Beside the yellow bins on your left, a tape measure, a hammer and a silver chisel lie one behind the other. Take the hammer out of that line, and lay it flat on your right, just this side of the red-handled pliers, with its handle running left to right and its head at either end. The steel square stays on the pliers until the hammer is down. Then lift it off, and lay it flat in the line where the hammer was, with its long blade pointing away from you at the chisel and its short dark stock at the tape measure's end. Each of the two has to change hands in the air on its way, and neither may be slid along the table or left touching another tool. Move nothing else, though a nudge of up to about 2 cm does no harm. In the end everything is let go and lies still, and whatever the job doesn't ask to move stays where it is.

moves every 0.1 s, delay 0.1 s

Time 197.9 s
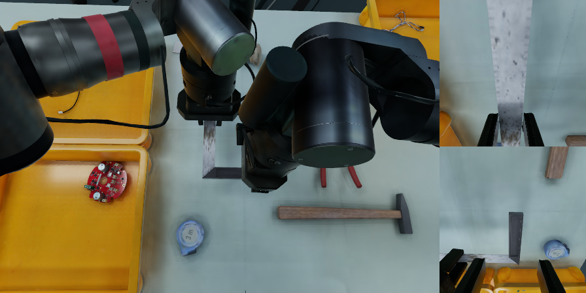C573 R519620274486599497498497400052e592559263 L499640301500599486600499498025e450555273

R510500500 L491511498
R509500500 L491510497500499501490
R509501500 L491510497
R510501500 L492511498
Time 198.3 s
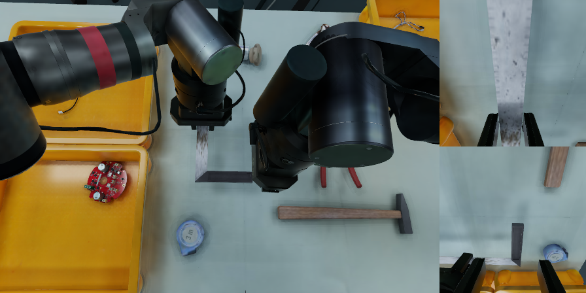C573 R523620274486599497498497400052e596558262 L496644300500599486600500499025e448557272

R510500500 L493512499
R509500500 L494513500
R509500500 L496514499
R510500500 L498514499
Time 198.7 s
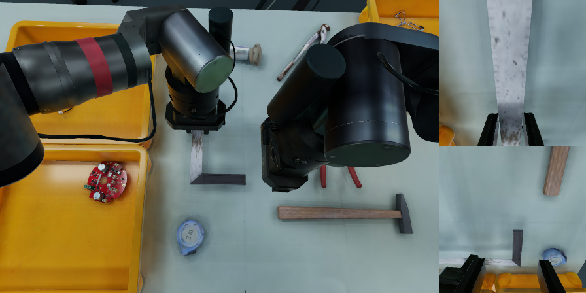C573 R527620274486599497498497400052e599557260 L493649299500599486600500499025e447559271

R510500500 L499514500
R510500500 L499511500
R509500500 L500508500
R509500500 L500504501501500500519
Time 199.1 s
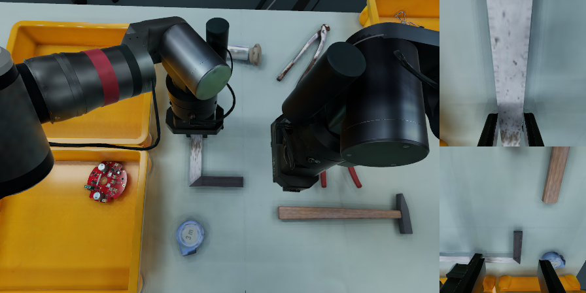C573 R532620274486599497498497400052e603556258 L492654299500599486600500499025e449561270

R510500500 L501501500501500500519
R510500500 L500501500500500500515
R510500500
R510496500 L500492500500499500512
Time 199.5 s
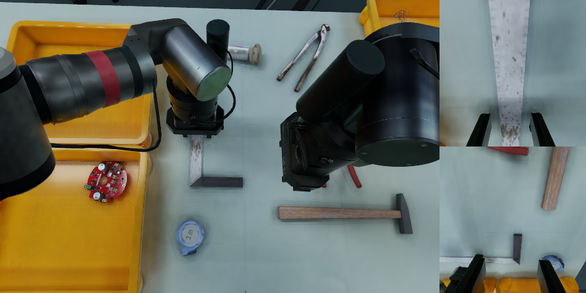C573 R536620274486599497498497400052e606554257 L492654299500599486600500498042e448561270

R511491500 L500484500500499500511
R517482500 L500467502500500500506
R524476500 L501455502
R521481501 L502462504
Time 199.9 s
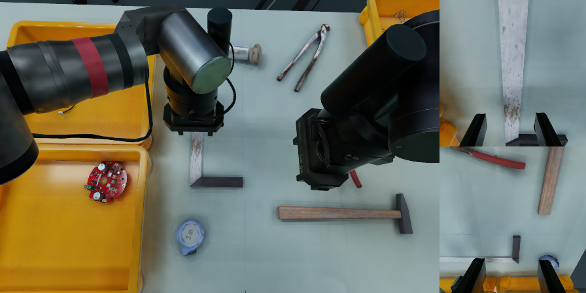C573 R542615274486599497498496400052e611550255 L492645298499599485600501499053e445558271

R515487501 L502474503e491493502
R507494500 L501487501e495499499
R502498501 L501497501
hold
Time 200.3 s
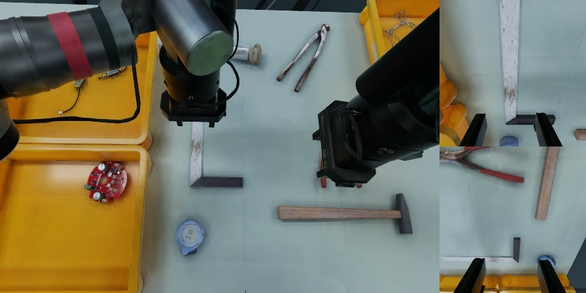C573 R547610274486599497498497400052e616544253 L493636299499599486600500499053e442554273

hold
hold
hold
hold
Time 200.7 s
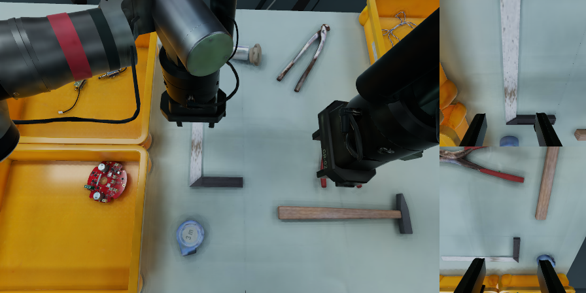C573 R547610274486599497498497400052e616544252 L493636299499599486600500499053e441554273

hold
hold
hold
hold
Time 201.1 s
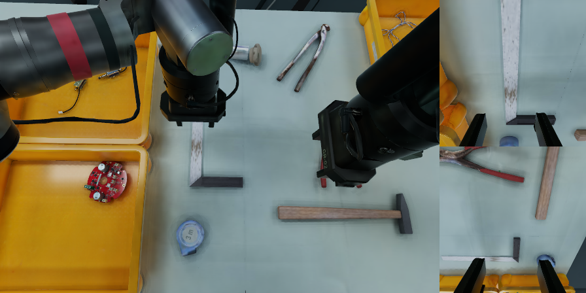C573 R547610274486599497498497400052e616544252 L492636299499599486600500499053e441554273

hold
hold
hold
hold
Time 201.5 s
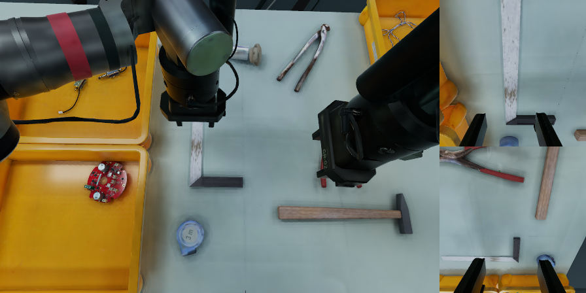C573 R547610274486599497498497400052e616544252 L492636299499599486600500499053e441554273

done
